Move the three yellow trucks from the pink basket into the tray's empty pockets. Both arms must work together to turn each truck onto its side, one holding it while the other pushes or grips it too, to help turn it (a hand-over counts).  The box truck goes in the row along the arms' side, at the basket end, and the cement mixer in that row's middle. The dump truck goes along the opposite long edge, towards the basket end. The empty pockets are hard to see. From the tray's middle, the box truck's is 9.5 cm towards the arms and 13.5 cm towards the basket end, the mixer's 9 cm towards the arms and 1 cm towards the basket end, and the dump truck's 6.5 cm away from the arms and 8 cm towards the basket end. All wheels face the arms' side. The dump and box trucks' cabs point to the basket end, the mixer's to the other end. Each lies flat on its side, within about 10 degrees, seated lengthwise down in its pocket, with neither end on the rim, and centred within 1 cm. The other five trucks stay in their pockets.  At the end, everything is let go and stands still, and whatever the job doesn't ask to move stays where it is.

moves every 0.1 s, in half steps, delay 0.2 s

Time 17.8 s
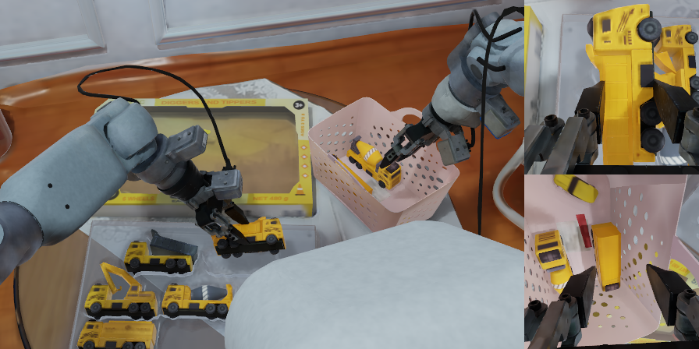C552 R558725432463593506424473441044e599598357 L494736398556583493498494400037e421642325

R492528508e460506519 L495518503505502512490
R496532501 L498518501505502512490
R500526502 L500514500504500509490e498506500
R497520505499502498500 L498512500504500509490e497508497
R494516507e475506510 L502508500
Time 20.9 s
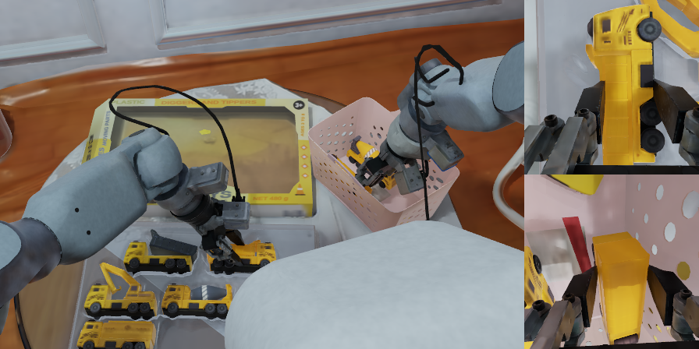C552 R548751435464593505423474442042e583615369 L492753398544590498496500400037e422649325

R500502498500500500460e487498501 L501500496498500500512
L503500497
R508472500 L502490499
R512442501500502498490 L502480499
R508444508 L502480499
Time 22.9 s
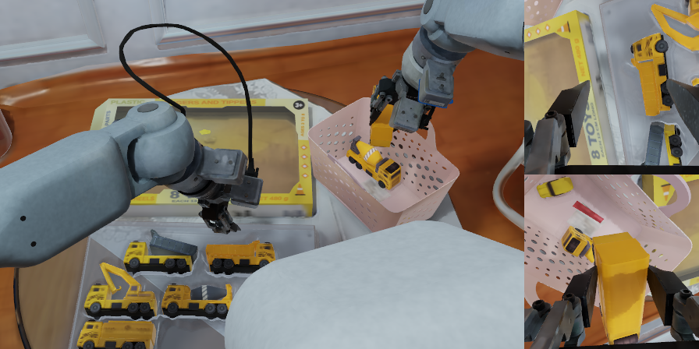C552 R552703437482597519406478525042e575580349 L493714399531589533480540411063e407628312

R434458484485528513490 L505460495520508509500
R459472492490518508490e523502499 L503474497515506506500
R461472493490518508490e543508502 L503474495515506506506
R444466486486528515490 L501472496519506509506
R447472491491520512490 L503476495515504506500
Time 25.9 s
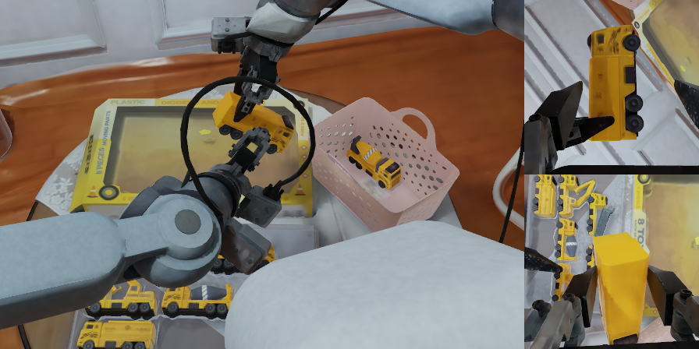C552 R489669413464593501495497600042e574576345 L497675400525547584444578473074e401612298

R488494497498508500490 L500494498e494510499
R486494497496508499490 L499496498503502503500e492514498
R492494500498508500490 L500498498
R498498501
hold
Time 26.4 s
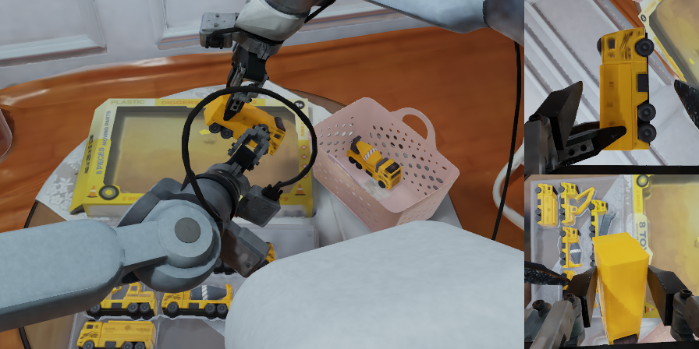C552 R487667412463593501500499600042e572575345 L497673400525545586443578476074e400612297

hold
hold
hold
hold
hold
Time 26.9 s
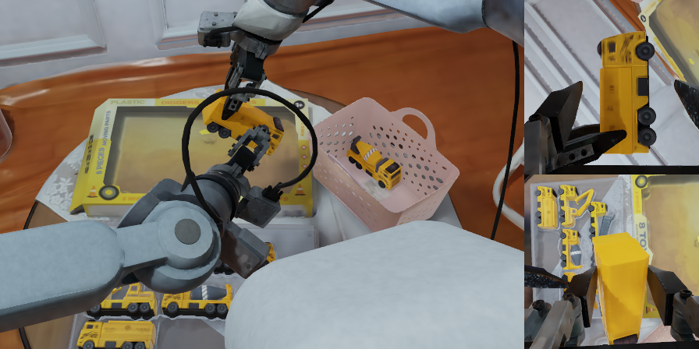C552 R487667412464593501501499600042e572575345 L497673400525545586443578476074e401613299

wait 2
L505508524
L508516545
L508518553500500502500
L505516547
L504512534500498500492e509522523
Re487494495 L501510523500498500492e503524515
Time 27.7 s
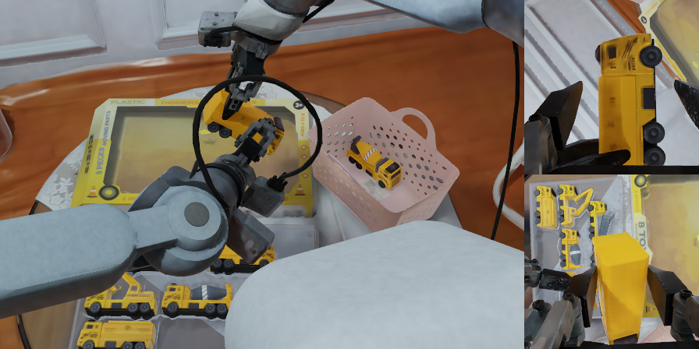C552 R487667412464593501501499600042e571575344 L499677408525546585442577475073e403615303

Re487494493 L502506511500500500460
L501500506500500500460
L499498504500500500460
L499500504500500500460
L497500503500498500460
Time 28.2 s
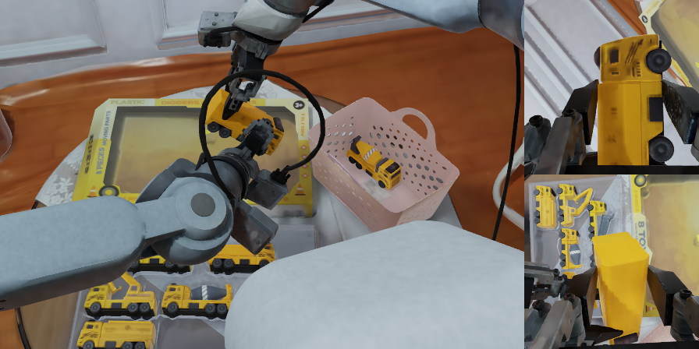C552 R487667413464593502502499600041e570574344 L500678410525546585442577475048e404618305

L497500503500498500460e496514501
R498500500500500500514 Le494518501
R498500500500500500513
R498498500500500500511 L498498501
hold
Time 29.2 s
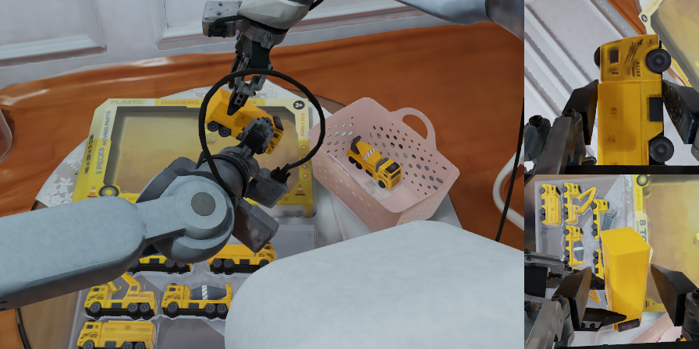C552 R491657412464593501500499600052e571572341 L499678411524546585442577475048e404620306

R545522501507474481500 L508528475483496492490
R549536502507468479500 L508536467481494493490
R544542504509468480500 L508534467481494493490
R547546503507470479500 L512536466481496491490e497530503
R546546499507470479500e510514517 L512534468481496491490e495534505
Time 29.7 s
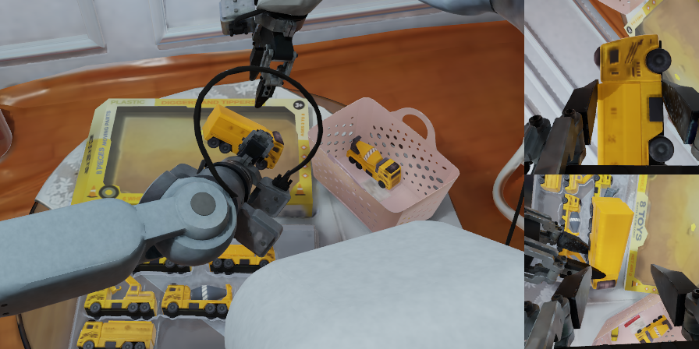C552 R500662413477597502478493597052e570572340 L500685405523555580447576462048e403624306

R548546499507468479500e518516519 L508536467480494491490
R539546493505468481500 L507534469480494491490
R538546497507468481500 L508534467481494491490
R543546502507466481500 L508534467481494491490
R547546503507466481500e513512513 L508536467479494493490
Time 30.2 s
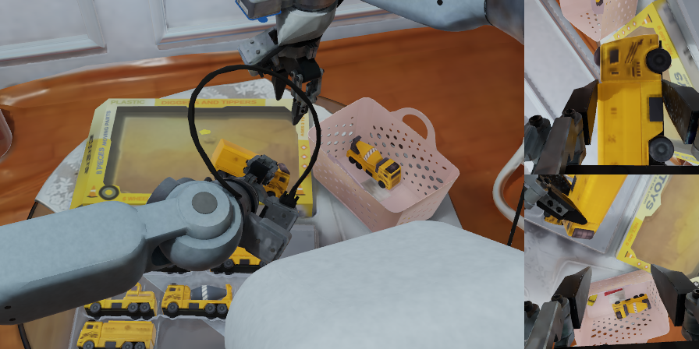C552 R513673414496600506447493585052e571574343 L503695396525568569456572446048e403629307

R544546504507466481500e519514517 L507534469479494493490
R538546503504466484500 L509534469481494491490e499532504
R538546505501464486500 L507536469481494491490e500534502
R543546508501464486500 L508538467480494491490
R545546511503464486500 L505534470480492491490
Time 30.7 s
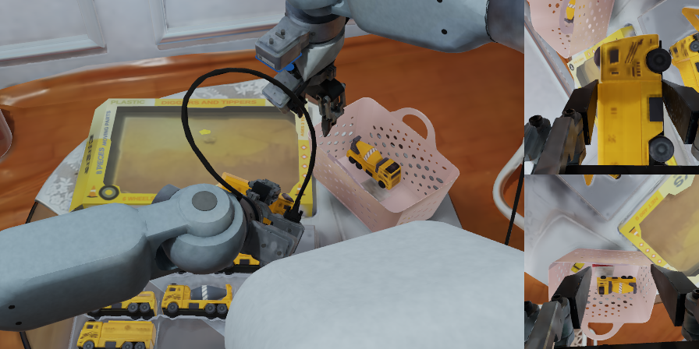C552 R524684417509599513423499563052e574576345 L505704387527577558464564432048e403634308

R545544511501464488500e530520520 L505534470481492491490
R545544511501464488500e536526523 L505536470481494493490
R538546511498464489500 L506536468479494493490
R534544512498462489500 L507534471480494491490
R539542518498464491500 L507536469480494491490
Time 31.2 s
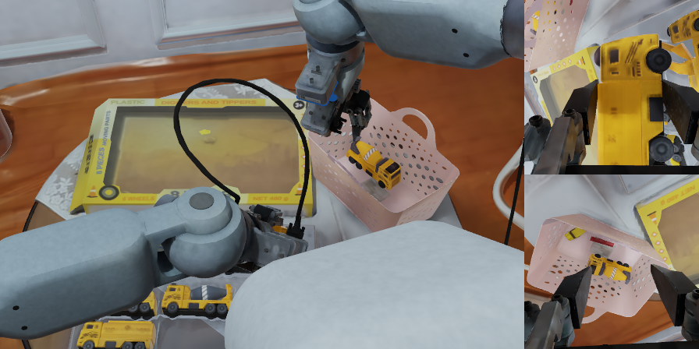C552 R533693421514597518407506537052e578579348 L506712380529584546472554420048e402639308

R543544517498464491500 L506538468480494491490
R543542519496464491496 L505536470481492491490e500512500
R541542518496464493500e536532521 L506536468481492493490e500508500
R540542522496464493500e540536520 L503536470481494493490
R537542519496464493500 L507538471479494493490
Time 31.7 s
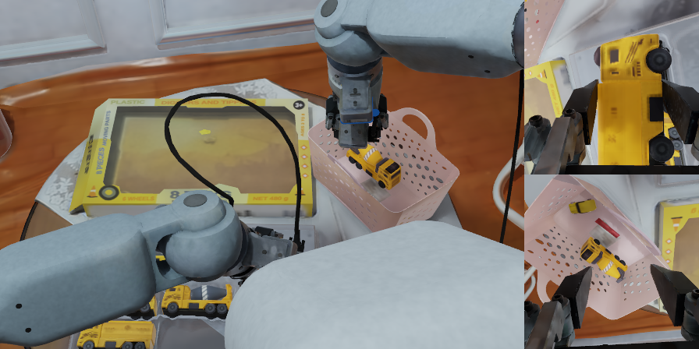C552 R544702427515596523401515503050e584584351 L508720372533588533481541411048e402644308

R533542518496462493500 L507538469480494491490
R536540521496464493500 L507536473480494491490
R537542519498464493500 L507536473480494491490e502504500
R536540521498464493500 L504536476480494491490e501498502
R537542515498464493500e511514505 L500536482481494493490
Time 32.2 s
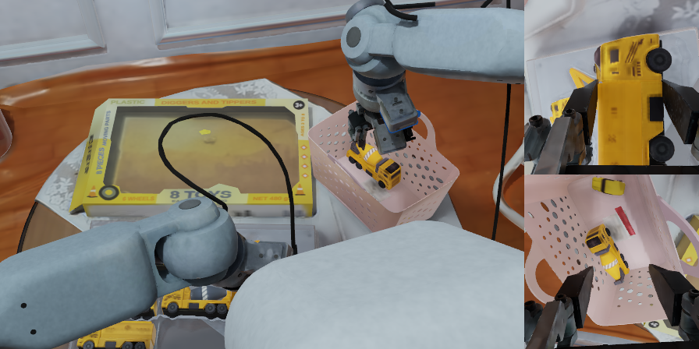C552 R554712434514595527409523466049e592592355 L511730363540590517489523403048e403649308

R537544517500464492500e503506503 L502536484481494493490
R548546516503464488500 L504538484479496493490
R544550513502466490500 L503536488479496493490e508504508
R528538503501480496500e485496503 L499524496487496495490e506490510
R512536503500494498500e457488508 L495516503494498499490
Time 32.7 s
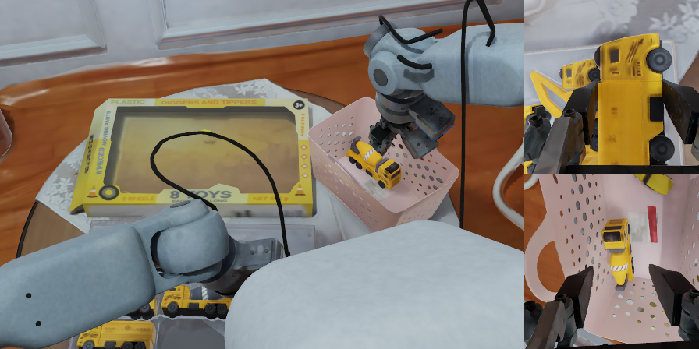C552 R564722438512594532426530440049e595596357 L512738360545589504495507400048e403650308

R512532511 L498510501494498499490
R514536510 L502510499493500496490
R511532507498498500500e462502511 L503510497495500497490e506486508
R506524508e453494509 L501510496496500499490e506480510
R510518509 L496508499498500501490
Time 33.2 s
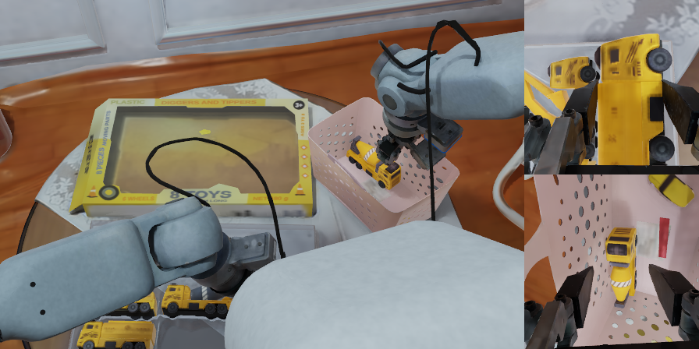C552 R565730440511594533427530438049e590597359 L511740360547588501497503400048e404649310

R511518507 L500506500496500499490
R505518503 L502506499
R503516505500498498500e466498506 L503506497497500497490e506482508
R503516505e460496505 L503506495e508478510
R507510504 L496506499
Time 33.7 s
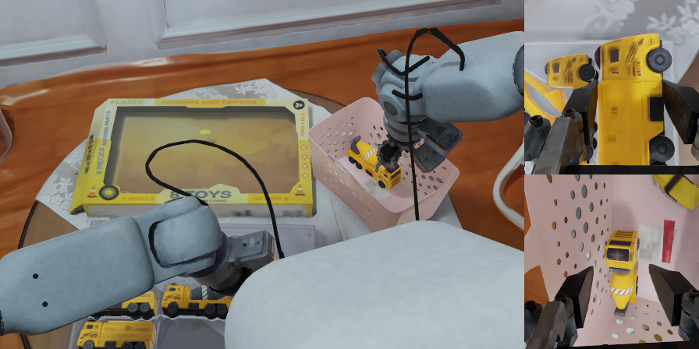C552 R566734442512594533428531438049e585597361 L512741360548588500498500400048e405646311

R508506500
hold
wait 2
R500526508501498502500 L499512496494502501490
R500552516 L495522495490502500490
R504568517 L494530499
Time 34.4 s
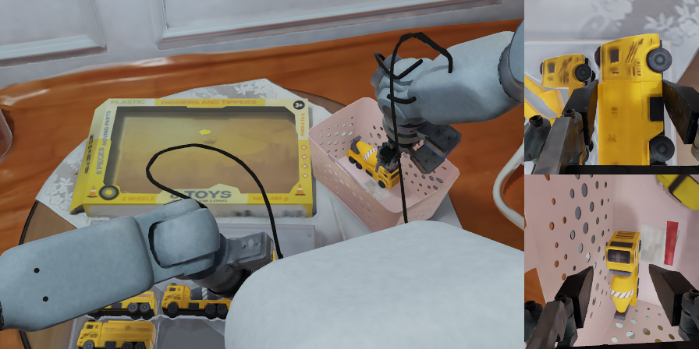C552 R566735443512593534429532437049e580599362 L511742360547588498498499400048e406644312

R504564519 L496532499
R504550519e474540521 L500530498e510498511
R505542515e475532517 L500528498e510494511
R505526512 L498526500
R507518506 L502524500
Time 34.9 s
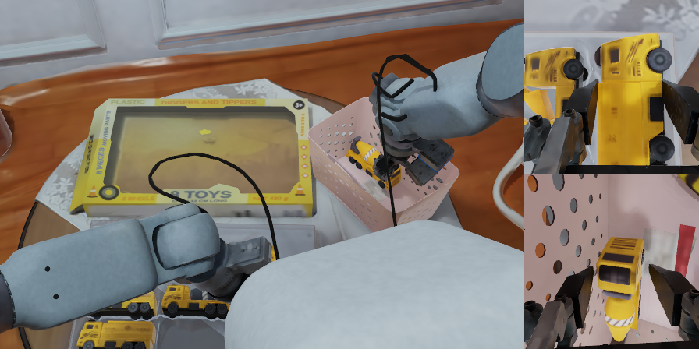C552 R567749447511593534429531437049e578608367 L511749359548588495497496400048e408646314

R501508504500500500460 L504518499
R501504502500500500460 L500516498
R500502500500500500460 L498508500502500500514
R500502500500500500460 L498504500500500500509e505486505
R500502500500498500460 L500502498500500500507e506482508
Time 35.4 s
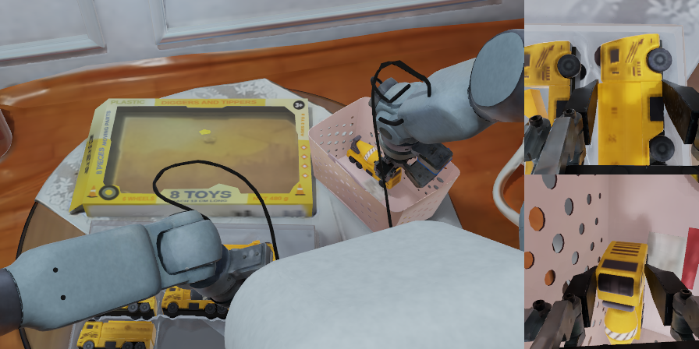C552 R568751448511593534429531437041e576610368 L511753360547588496498497400049e409646315

hold
R497472495500500500490 L496488499
R494442490502502500490 L497476497
R493446496 L496476501
R479432483515508499490e497438470 L498452501
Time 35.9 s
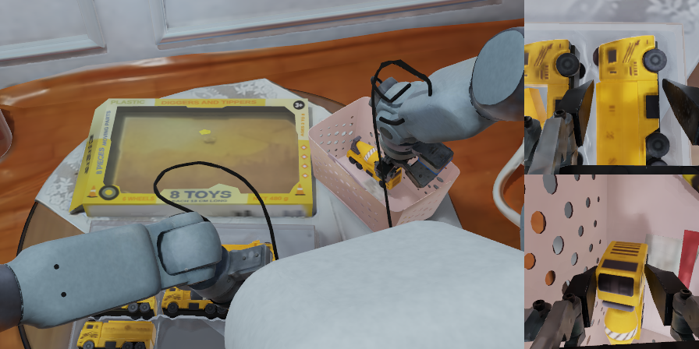C552 R567746447511593534428531438041e577605366 L511751359547588496497497400056e409642315

R466416461523516499490e500420459 L498422500
R463406466519522507490 L493408511512504503500
R475416477511530515490 L486416517521506507500
R491426494506534516490 L479440518527508508500e487436478
R494432501502534517490 L479460520529508509500e489442479
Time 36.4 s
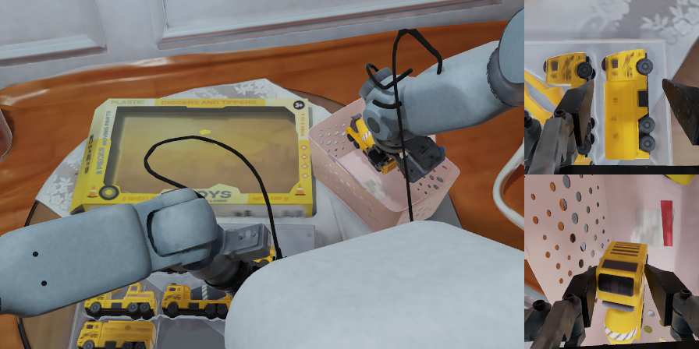C552 R562729441515589543417535456041e578593359 L509735361545589500496503400056e406634312

R495436505502534519490 L472474516528508511506
R498432508504534517490 L474476514528508511506
R498432508504534517490 L473476516529508509507
R496432507504534517490 L476476515529508509500
R495434505502534517490 L474476514528508511500e493460476
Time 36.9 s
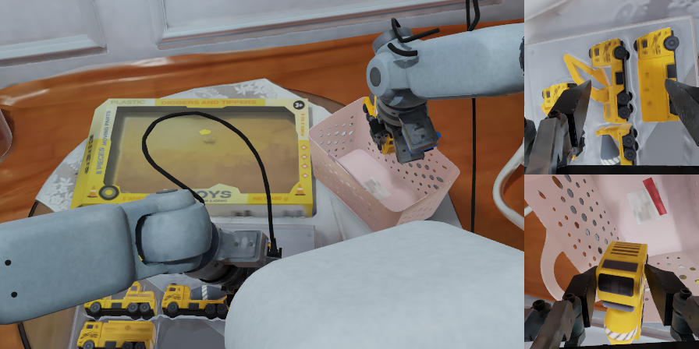C552 R561713440514591539403520489041e584585352 L502726368538589524487531406063e403623306

R491436504502534517490 L476476515528508511500e495458478
R479446501498534518490 L473476516528508511500
R468454496494534517490 L474476514527508508500
R451464490488530516490 L474476514529508509505
R439472487484528517490 L473478516529506509505
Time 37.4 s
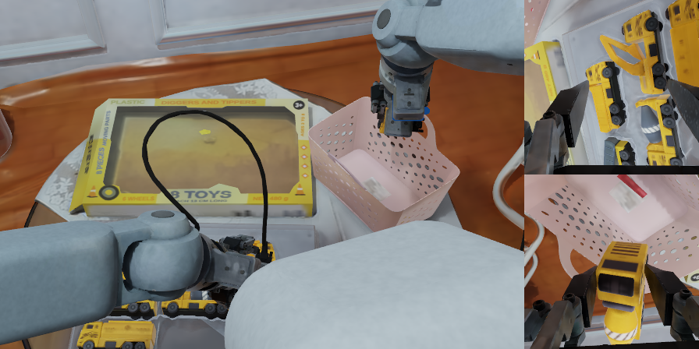C552 R557701438511595530402505521041e584582350 L496719374533583545477553418065e401617300

R435480486482528516490e487518520 L474480512526506510500e495474478
R435484486482528516490e490524524 L474478514526508510500e496474481
R430486485484528517490 L472476516528508511500
R431484486482530516490 L472478516529506509500
R430484483482530516490 L474480514526508510500
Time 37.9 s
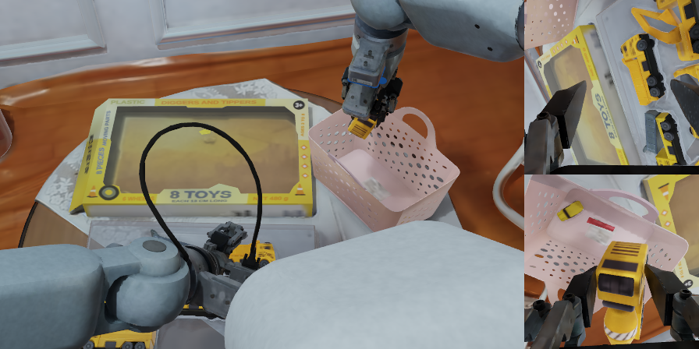C552 R542697433503599513410497543041e581585353 L490713379530573562467568435069e399613295

R433484486484530517490 L474480514526508510500
R432486482484528517490e493526521 L473478516529506509505
R430486481482528514490e493526519 L472482514527506508505
R453490489489518510490 L482492506515504506500e499490494
R453490491491516510490 L482490508515502506500e501492494
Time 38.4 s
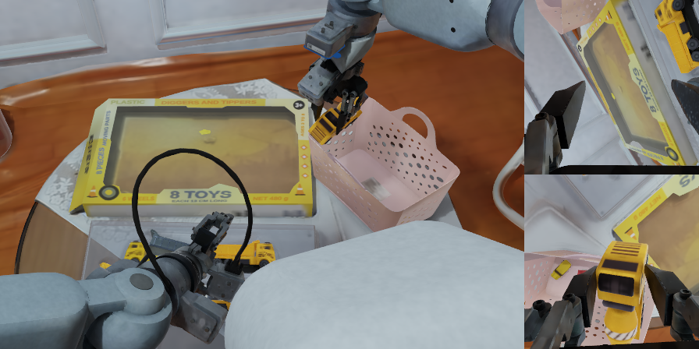C552 R524694426490599495426496568041e576590357 L484707384529556577457580458073e396613291

R440488484487524513490 L480482514521506507500
R454490487489518510490 L482490508515504506500
R454490487492518508490 L479490509515502506500
R441486482489524512490 L480482516521504507500
R446488483491518510490 L479490511517504506500
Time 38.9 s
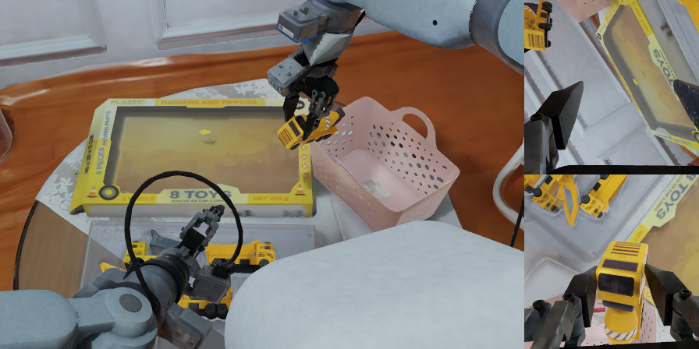C552 R513692423480597489439497579041e575593359 L481702387530546584452583472073e395612289

R448490483492518508490 L477492511517504506500
R439488481489524510490 L476486515521504507500
R441490480492520508490 L476492513517502506500e487522487
R443490480492520508490 L477492511515502506500e483526484
R436488476492524508490 L476486513517502506500
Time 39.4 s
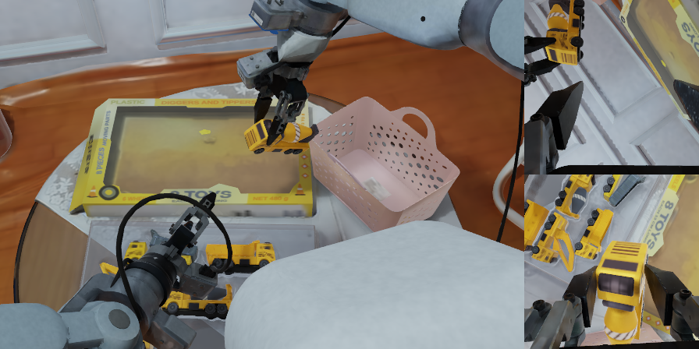C552 R497690418468594485458500591041e573593360 L477698390532531589445583490073e394615287

R438488477492522508490 L480484516519504507500
R438488475492520508490e505508505 L478490513519504507500
R437486479492522508490e509510506 L476490515517504506500e484532482
R438486477491520510490 L476492513515502506500e481538477
R461492482497510505490 L481494510510500502500
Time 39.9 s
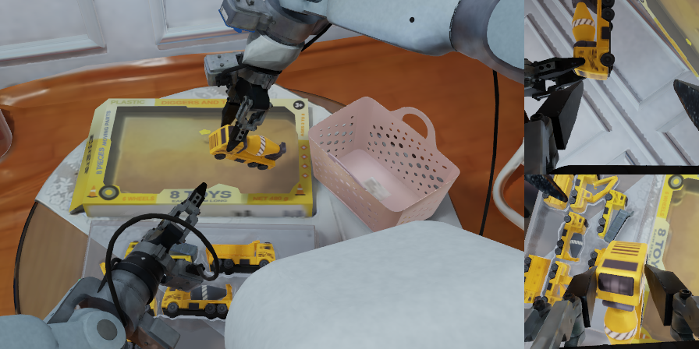C552 R481687413458590486478505597041e572594360 L473693393535518592441580507073e391619285

R470494487497508503490 L490496508508500502500
R470494489497510503490 L490492508509502504500
R468492488497510505490 L490494506509502504500e486530480
R476494490497508503490 L490496506508502502500e484538473
R481496491498506501490 L488500505504500499500
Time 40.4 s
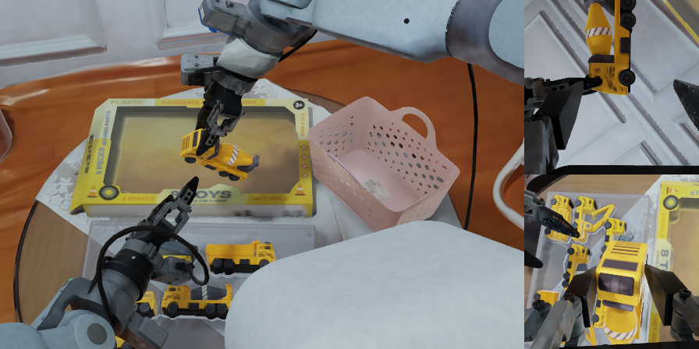C552 R473686410453587487487508599041e572594361 L471691395536511593438577515073e389625282

R483496494500506502490 L493498504504500501500
R483496494500504502490 L495496503503500503500
R485496492498504501490e489490493 L495496503504500501500e489530479
R484494496498504501490e487488493 L493498504504502501500e488538474
R492496500500504500490 L491500504
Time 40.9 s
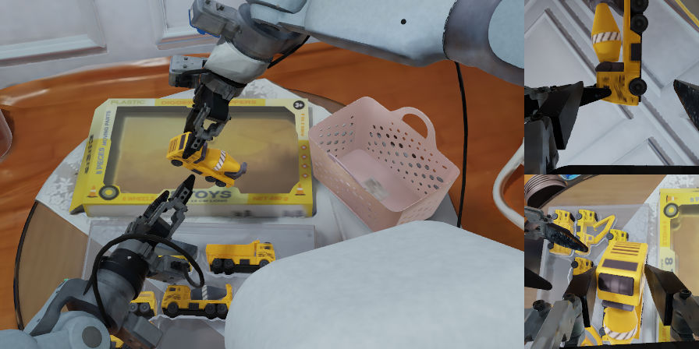C552 R469685408451586487492510599041e572594361 L470690396537508593438576518073e387629279

R497496503 L495498503
hold
hold
hold
hold
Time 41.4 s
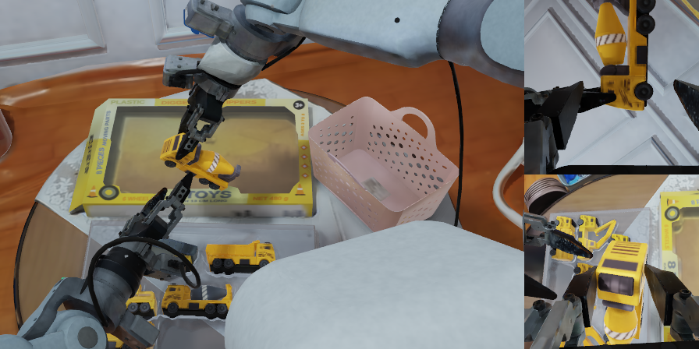C552 R468685408451586488493510599041e570593360 L469691397536508593438576518073e387633278

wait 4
L509500523498498501500
L518498543496498501500
L525490549e510518535
L519496542e505530522
L511502529500498500493
Re493490494 L509500521500500500493
Re492488492 L505498512500500500460
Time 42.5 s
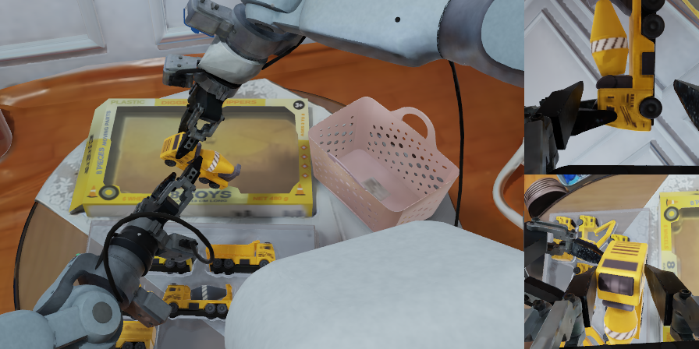C552 R468685408451586488493510599041e570593360 L473690406536510593437576516070e388636283

L503498505500500500460e494526490
L504498501500500500460e493532486
R497498495 L500502500500500498460
R497500495 L500502500500500498460
R497500497 L500502502500500500460
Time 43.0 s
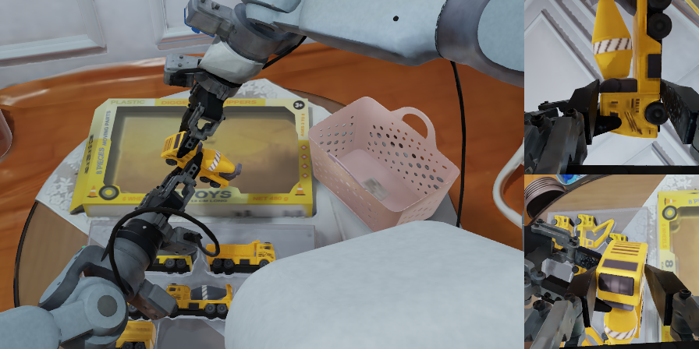C552 R468685408451586488494510599041e569592359 L473690407536510593437576516047e388639283

R499498498500500502514
R499498498500500502513 Le495528486
R499498498500500500511 Le494532484
Re493494496 L498496500
R517476508 L500494500
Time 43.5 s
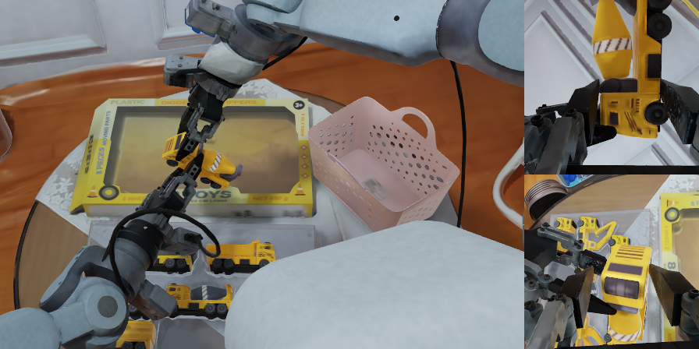C552 R468684407450586487493511599052e570591359 L473691407536510593437576516047e387642282

R534450512
R528452513 Le497524487
R518470511502500500509 L500516484484494496490e493524476
R515482506500500500509 L495532468469488491490
R517478508500502500515 L504532458468490488490
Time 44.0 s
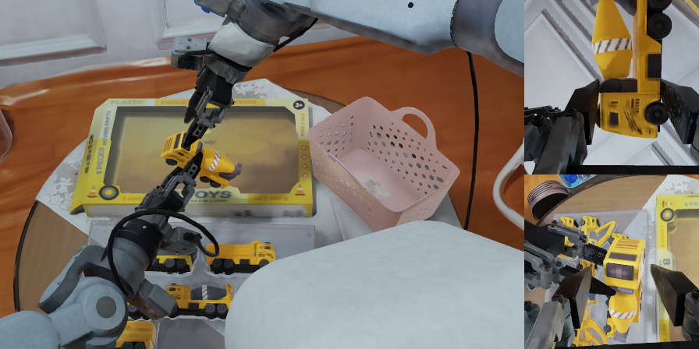C552 R472677408451586487493510599054e572588356 L472692407533514593437577511047e387644279

R516474510502502500510 L504530458467490490490
R517476508502500500514 L502530459467488490490
R517476506500500500510e499484487 L505524460467490490490e495510485
R517476508500502500514e497482487 L504528460467490490490e497512485
R516476510502502499510 L501528461467488490490
